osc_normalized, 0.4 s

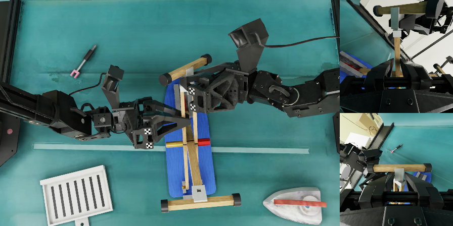R 78 -24 188, 40 75 -52, 55 -66 -52, 19. L 12 -12 129, 9 -100 0, -65 -5 76, 10. Camera -164 5 799, 27 1 -96, 0 -100 -1

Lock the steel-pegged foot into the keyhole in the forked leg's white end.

[-0.008, -0.001, -0.007, -0.382, -0.021, -0.318, 1.00, 0.000, 0.000, 0.000, 0.000, 0.000, 0.000, 1.00]
